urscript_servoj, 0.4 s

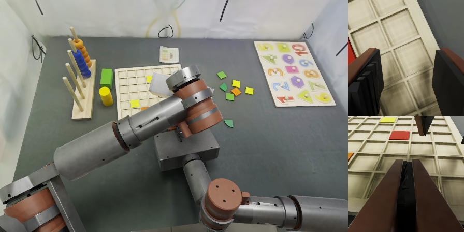R joints -54 110 19 -59 -40 73 85, 470 91 28, 92 16 -37, 17 -99 0, 0. L joints -120 -97 143 -85 0 89 -48, 540 69 41, 45 -13 -89, -32 -95 -2, 31. Camera 205 163 564, 46 -12 -88, -8 -99 9
servoj([-0.9494, 1.9178, 0.3354, -1.0329, -0.7024, 1.2678, 1.4797]) # right
rq_move(255) # right
servoj([-2.1011, -1.6999, 2.5013, -1.4795, 0.0070, 1.5547, -0.8420]) # left
rq_move(145) # left

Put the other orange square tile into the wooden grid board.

servoj([-0.9491, 1.9148, 0.3405, -1.0394, -0.6877, 1.2709, 1.4652]) # right
servoj([-2.2648, -1.8011, 2.5315, -1.1210, -0.2576, 1.2026, -0.4378]) # left
rq_move(148) # left
